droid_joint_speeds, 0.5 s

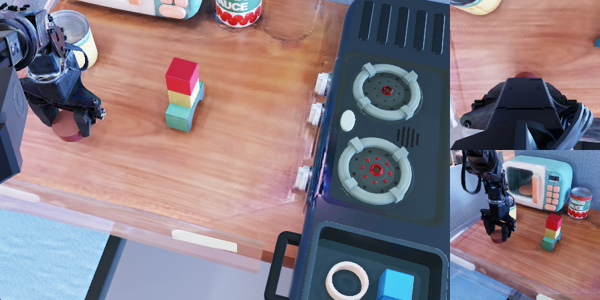R joints 24 18 20 0 50 23, 297 132 49, 0 0 -100, 0 -100 0, 41. Camera 8 -146 611, 47 14 -87, 28 -96 0

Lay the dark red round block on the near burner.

[-0.41, -0.15, 0.08, 0.02, 0.05, 0.03, 1.00]
